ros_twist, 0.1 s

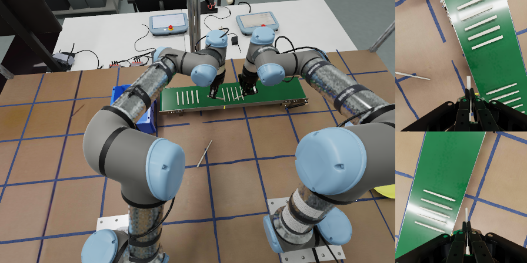R 588 -215 182, 0 0 -100, -94 -34 0, 4. L 589 -65 184, 0 0 -100, 94 -33 0, 5. Camera 9 54 946, 46 -3 -89, -10 -100 -2

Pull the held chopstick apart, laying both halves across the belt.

right_twist: {linear: {x: 0.037, y: -0.018, z: -0.033}, angular: {x: 0.00, y: 0.01, z: 0.52}}
right_gripper: {position: 0.000}
left_twist: {linear: {x: 0.039, y: 0.017, z: -0.032}, angular: {x: 0.00, y: 0.00, z: -0.52}}
left_gripper: {position: 0.000}
